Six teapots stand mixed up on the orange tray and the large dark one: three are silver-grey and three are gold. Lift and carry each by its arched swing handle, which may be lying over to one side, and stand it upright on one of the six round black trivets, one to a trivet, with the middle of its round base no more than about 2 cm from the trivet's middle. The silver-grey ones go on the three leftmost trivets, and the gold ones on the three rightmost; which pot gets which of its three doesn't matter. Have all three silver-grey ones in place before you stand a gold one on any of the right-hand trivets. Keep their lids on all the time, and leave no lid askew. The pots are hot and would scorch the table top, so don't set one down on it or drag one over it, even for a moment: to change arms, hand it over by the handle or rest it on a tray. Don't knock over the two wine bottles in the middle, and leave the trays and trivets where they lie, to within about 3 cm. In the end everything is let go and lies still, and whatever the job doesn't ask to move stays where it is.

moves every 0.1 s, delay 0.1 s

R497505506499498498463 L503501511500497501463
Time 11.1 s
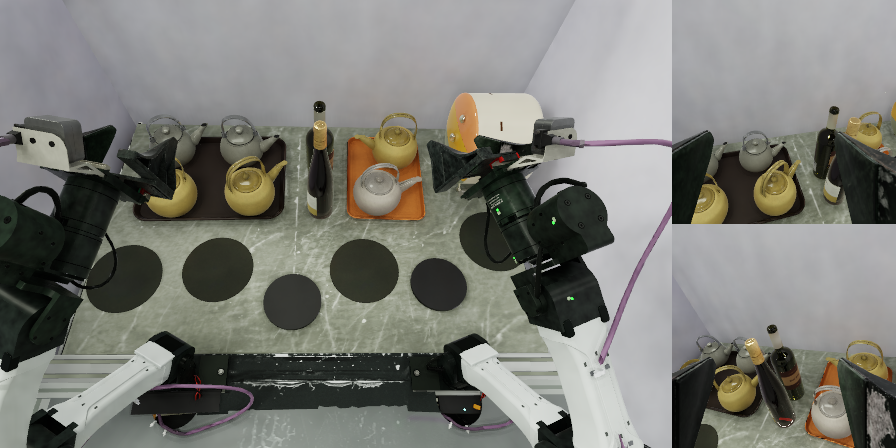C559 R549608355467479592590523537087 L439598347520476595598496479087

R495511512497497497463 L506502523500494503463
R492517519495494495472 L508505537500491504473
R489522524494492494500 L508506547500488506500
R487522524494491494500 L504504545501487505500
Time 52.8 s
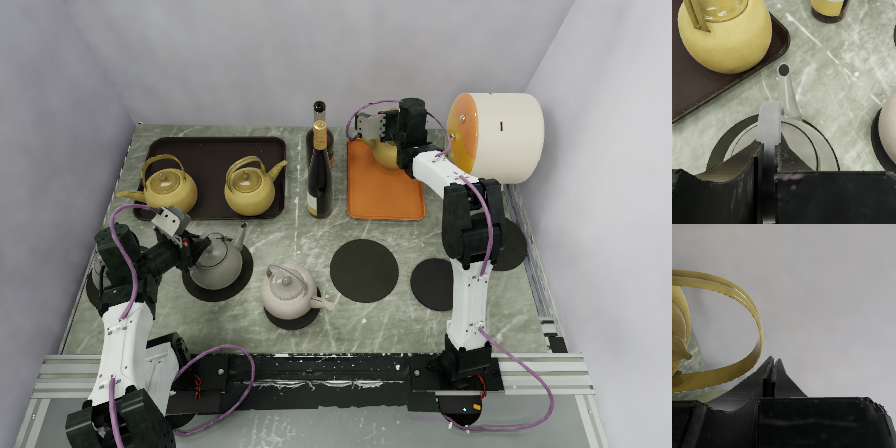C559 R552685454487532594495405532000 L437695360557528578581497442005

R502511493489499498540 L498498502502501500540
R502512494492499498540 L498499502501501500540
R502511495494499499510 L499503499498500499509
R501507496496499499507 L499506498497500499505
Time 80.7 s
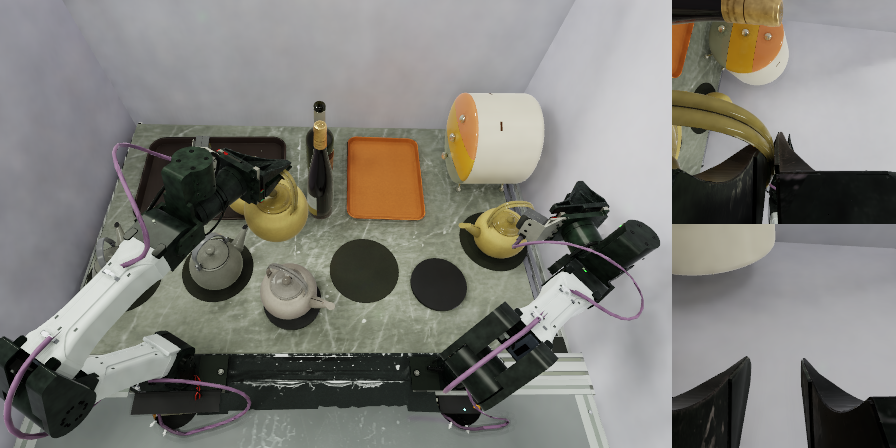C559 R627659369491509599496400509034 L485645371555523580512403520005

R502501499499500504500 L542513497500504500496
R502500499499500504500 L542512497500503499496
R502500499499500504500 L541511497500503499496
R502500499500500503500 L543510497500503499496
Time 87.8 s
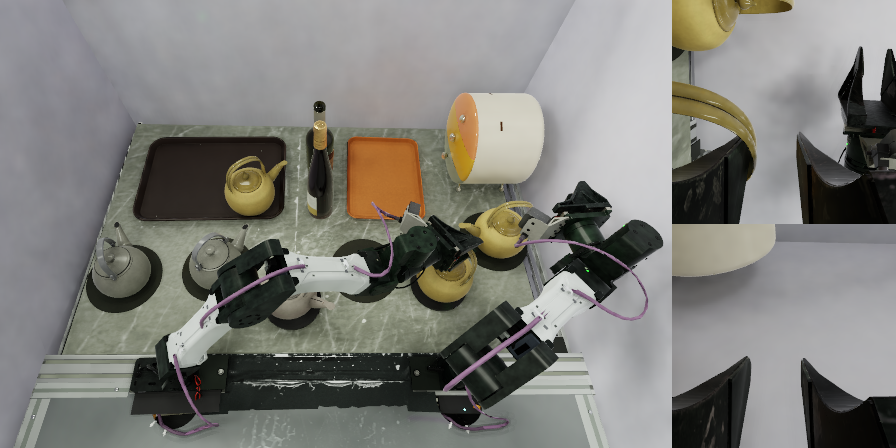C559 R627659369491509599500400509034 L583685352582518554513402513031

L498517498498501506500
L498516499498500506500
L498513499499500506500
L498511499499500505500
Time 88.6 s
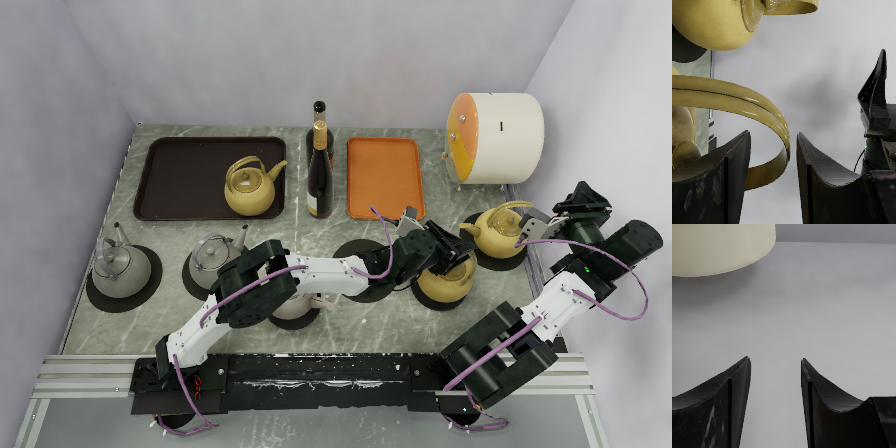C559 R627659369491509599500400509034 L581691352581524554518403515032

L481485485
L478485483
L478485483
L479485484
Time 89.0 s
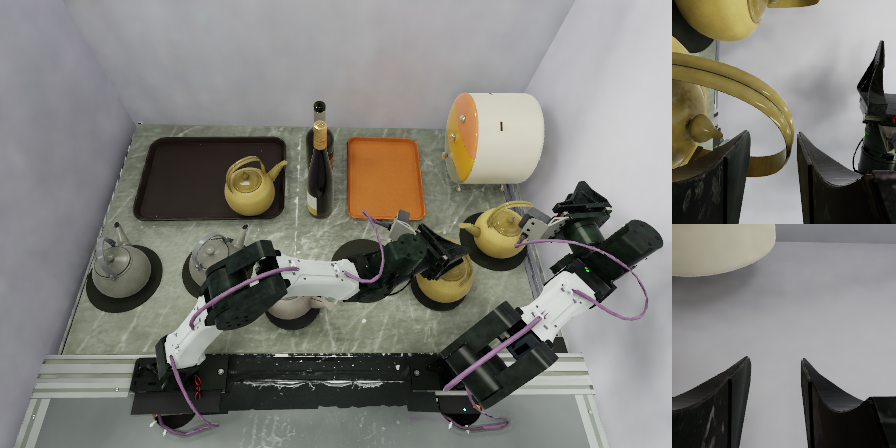C559 R627659369491509599500400509034 L575690348581524553519403515032

L478477484
L476468484
L469452487504500500500
L462436492506499501500
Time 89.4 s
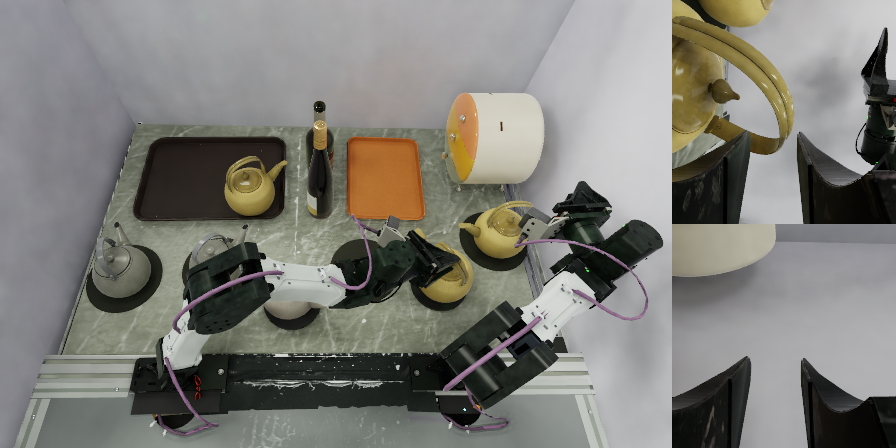C559 R627659369491509599500400509034 L568688342581527552522404516032

L451430504510500504500
L442435513513500508500
L442457520514501512518
L444479526514501516518
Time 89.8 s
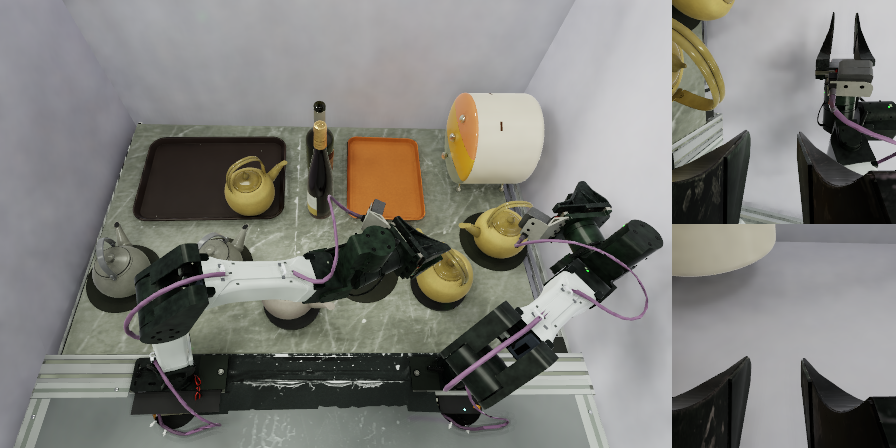C559 R627659369491509599500400509034 L554666343581522554522403507035

L450494524513502518514
L464503514510503516500
L464500513510504515500
L462495515511504513500
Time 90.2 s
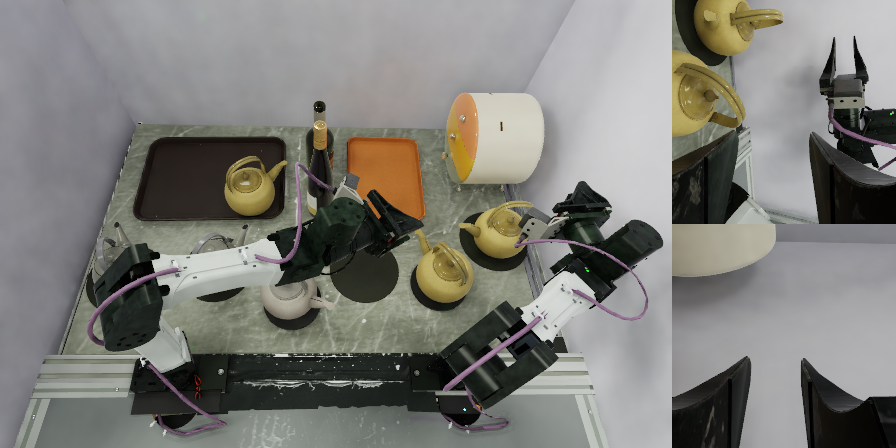C559 R627659369491509599500400509034 L543665350578528556536407498050

L455492520513504514500
L462490517511503511500
L462490516512504511500
L463494515511506512500
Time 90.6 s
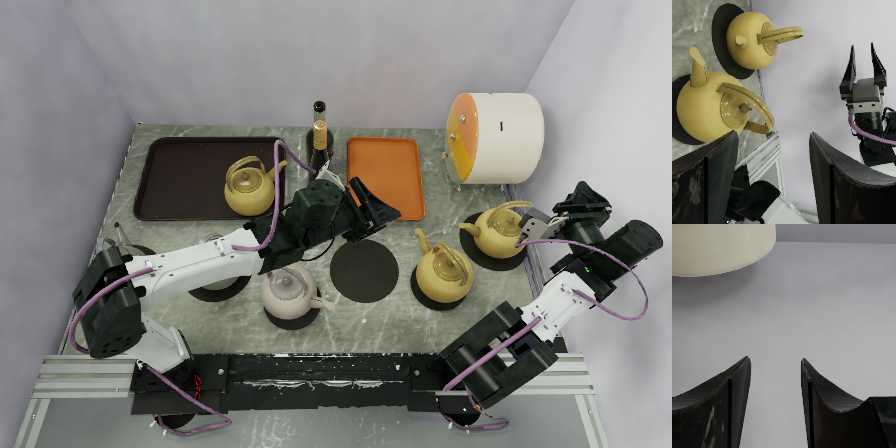C559 R627659369491509599500400509034 L532663356576531557545411489050

L457496520512506514500
L463495517511504511500
L464494515511505511500
L465495513512507512500
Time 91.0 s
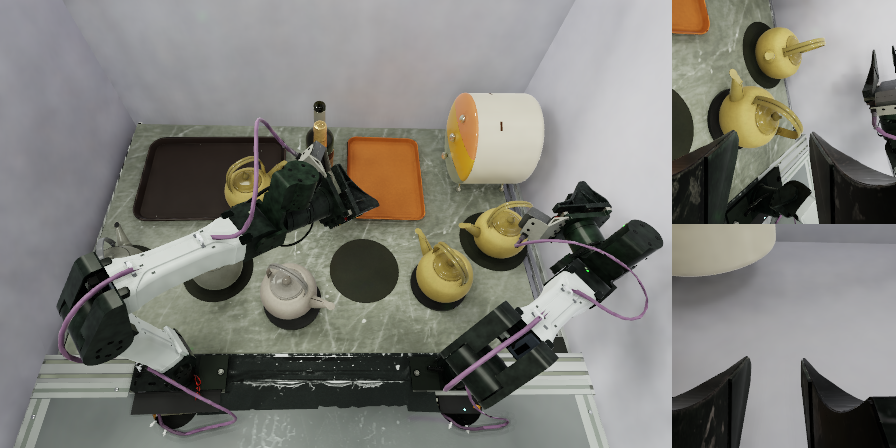C559 R627659369491509599500400509034 L521663363573535558554418481050

L458496518512507514500
L464495517511505511500
L465493515512506511500
L466490514513508511500
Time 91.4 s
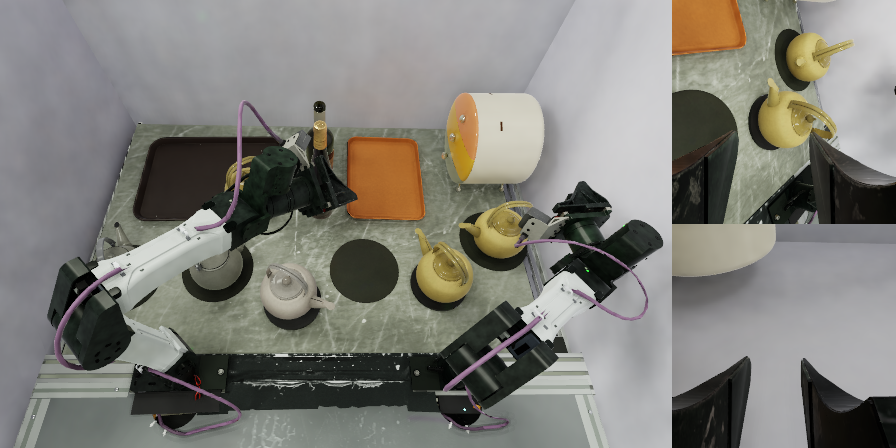C559 R627659369491509599500400509034 L511666369571540558562426474050

L460489519514508512500
L466486518513506509500
L468485517513507509500
L469484516514509509500
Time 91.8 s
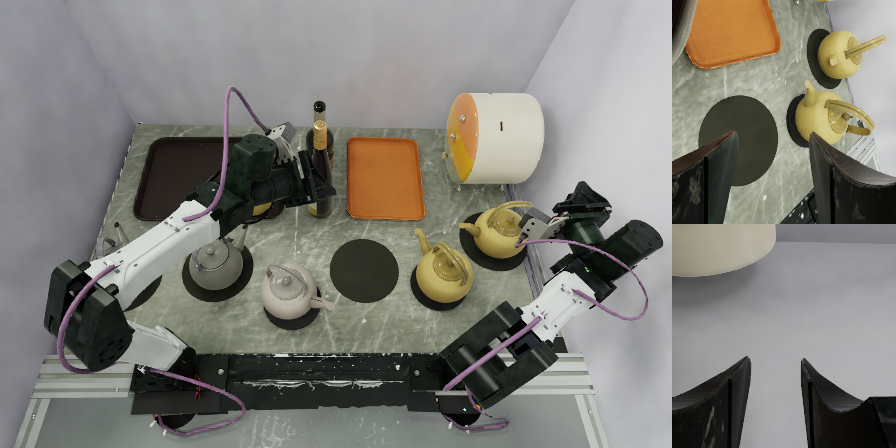C559 R627659369491509599500400509034 L500668375569544558569436467050

L463485521515509511500
L468485519513507509500
L470489518513508510500
L470494518513510511500
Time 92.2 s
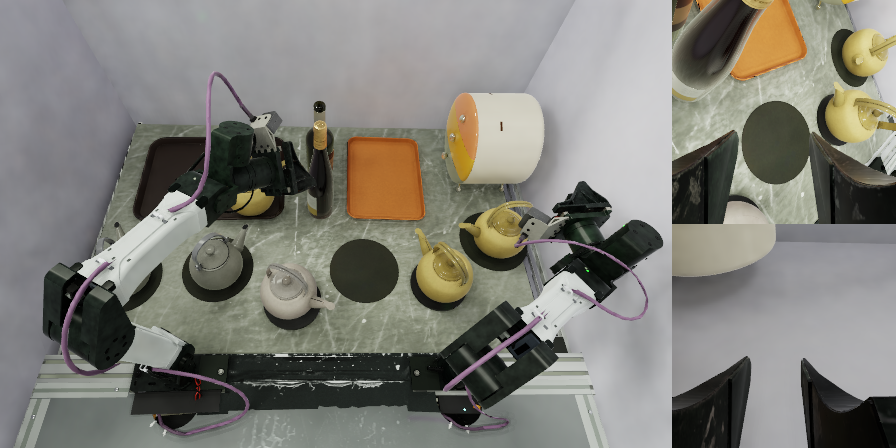C559 R627659369491509599500400509034 L490667381567544559573446458050

L464499523513510512500
L470499521511508510500
L471501520510508511500
L472501519511510511500
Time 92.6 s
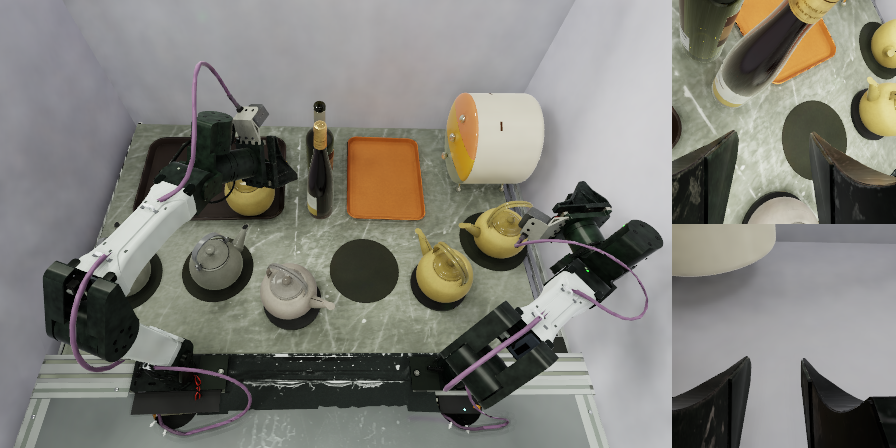C559 R627659369491509599500400509034 L480670387566546560575457450050

L466501524513510512500
L471500521511508510500
L471503520511509511500
L472502520511510511500
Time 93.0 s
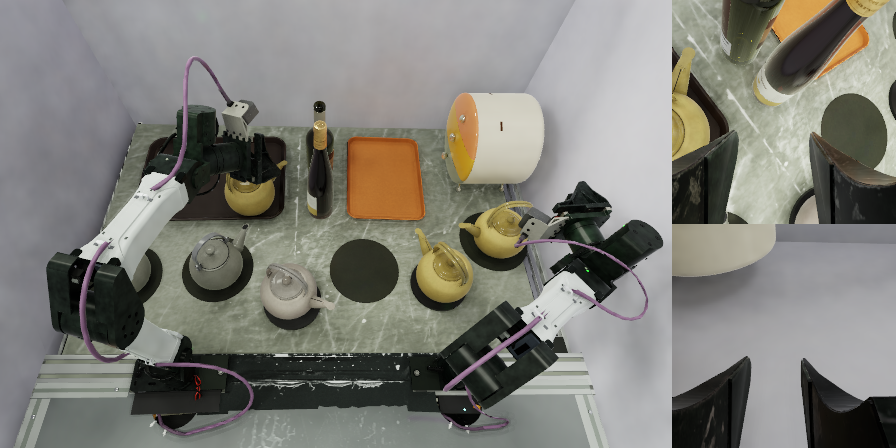C559 R627659369491509599500400509034 L471673393564548560576468443050

L465503525512510512500
L470502521510508510500
L473503519510509510500
L478502515509510509500
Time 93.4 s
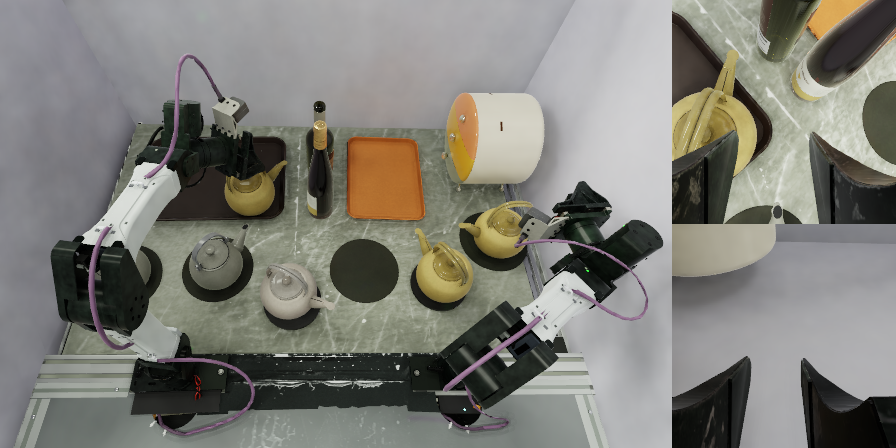C559 R627659369491509599500400509034 L461676399562550560576481438050

L478500516509509508500
L478500516508508507500
L484498511507506505500
L488496509506506504500
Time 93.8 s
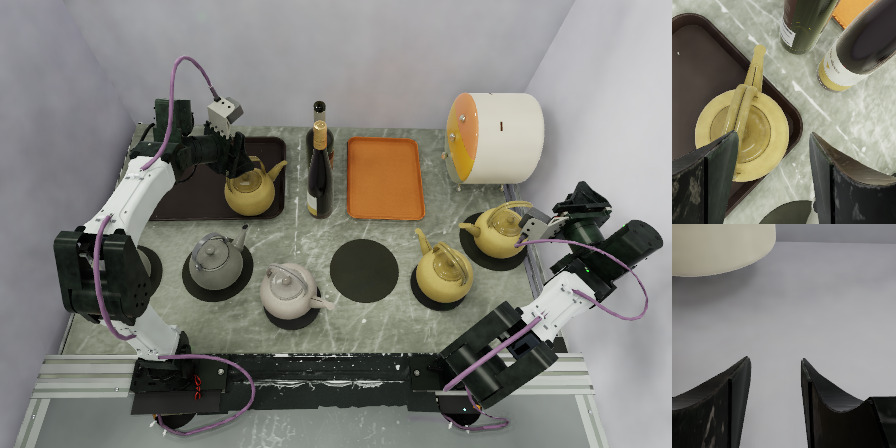C559 R627659369491509599500400509034 L455679404562552559573490433050

L490495508506505503500
L490495508505505503500
L490497509504504502500
L490496509504504502500
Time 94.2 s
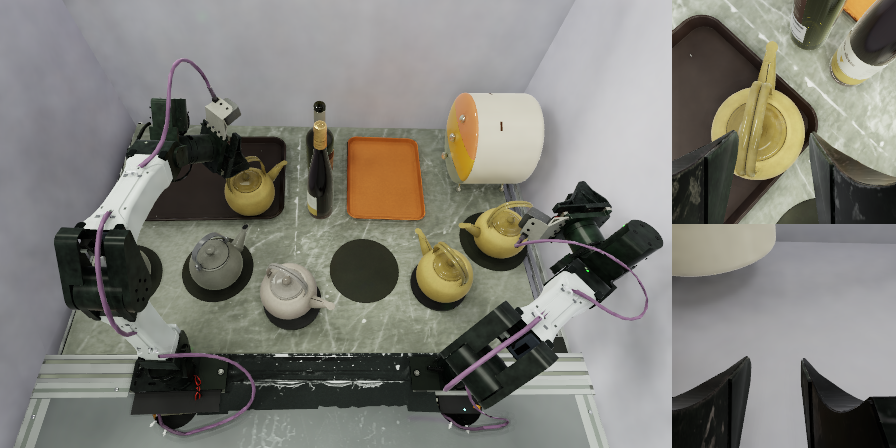C559 R627659369491509599500400509034 L453680405562552559572495430050

L491496508504504502500
L491495507504504502500
L493494506503503501500
L495493504503503500500
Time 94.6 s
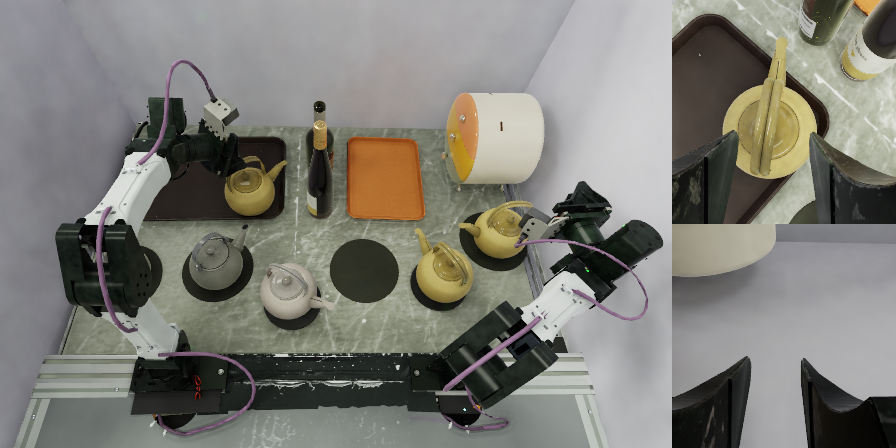C559 R627659369491509599500400509034 L451681407561552559570498429050

L497492504502502500500
L498492503
L498492503
L498493503
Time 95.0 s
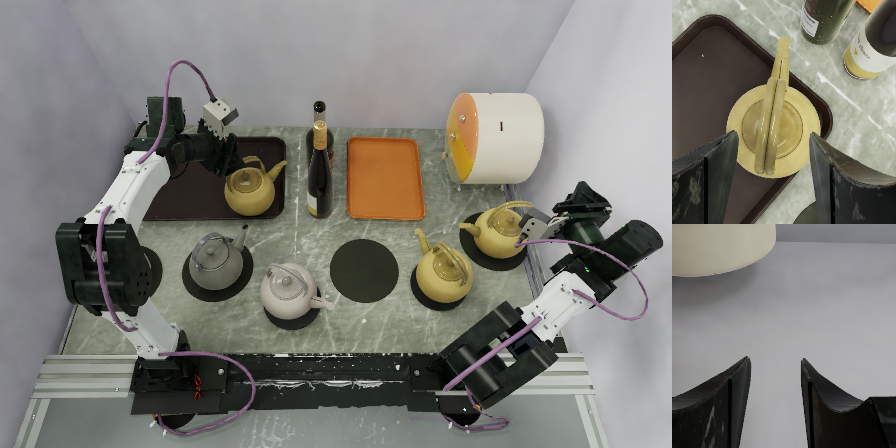C559 R627659369491509599500400509034 L450680407561552559570499429050

L498494502
L498497501
hold
hold
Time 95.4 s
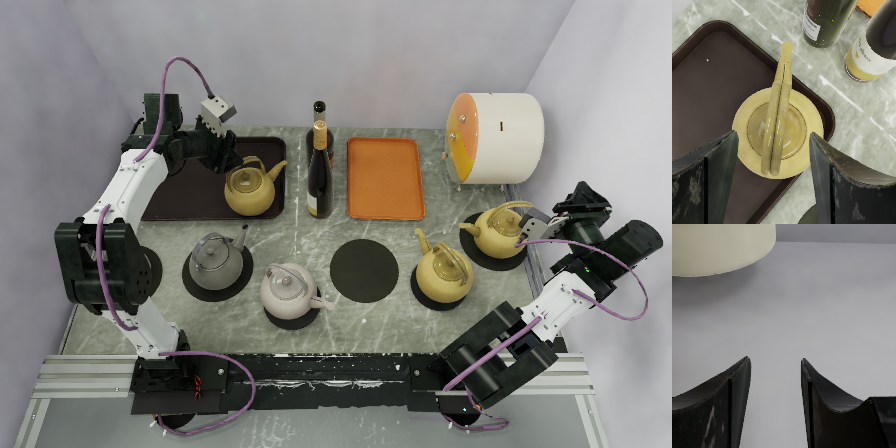C559 R627659369491509599500400509034 L450679408562551559569499428050

hold
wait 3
L502502502500502500500
L504505504500504500500
L507511506500507500500
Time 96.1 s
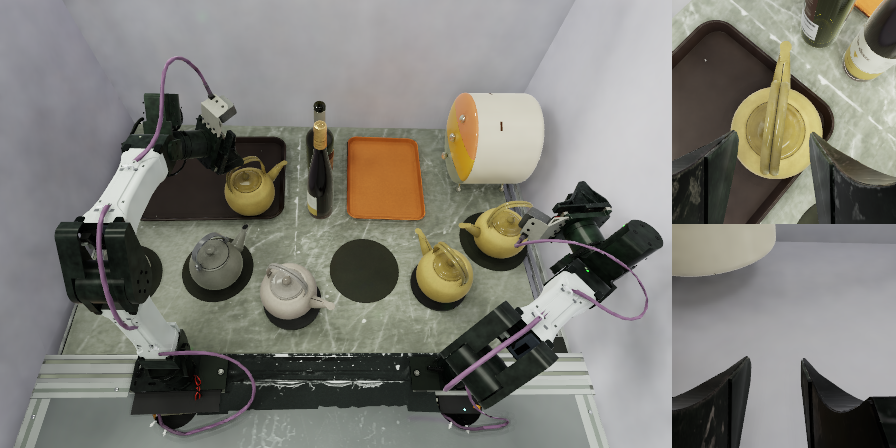C559 R627659369491509599500400509034 L450679408563551558568499427050

L510516506500509500500
L512521505500509500500
L512522505500509500500
L513521504501507499500
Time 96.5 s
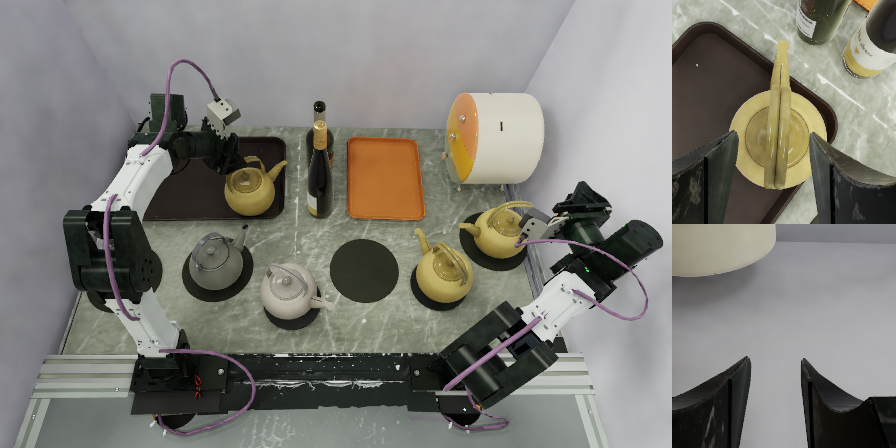C559 R627659369491509599500400509034 L451685410567552553563497423050

L512519505502506499500
L511516505504504499500
L511517502503504500500
L510516500502503500500
